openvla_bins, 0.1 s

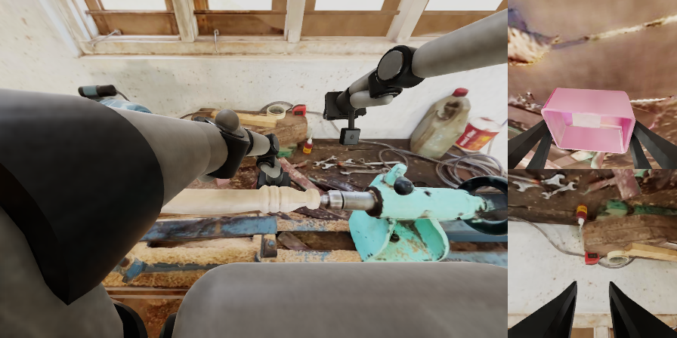R 236 -165 590, -6 6 100, -100 5 -6, 35. L 75 87 749, 5 61 79, -99 -10 13, 74. Base. Camera 637, 0 -70 -72

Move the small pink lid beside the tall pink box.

128 128 128 128 128 128 101 117 130 122 123 129 125 181 128 128 128
